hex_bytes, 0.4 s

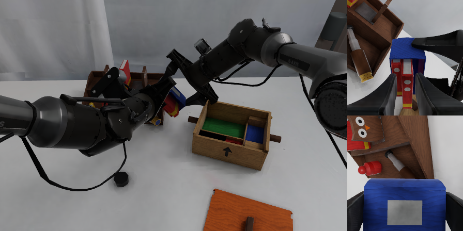R -1 366 498, -66 71 24, 68 70 -23, 81. L -48 337 428, 25 43 87, 74 -67 11, 21. Camera 485, -1 67 74, 100 1 0

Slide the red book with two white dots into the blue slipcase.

8008008008008008009A96AA81784F8087F07D6CAE
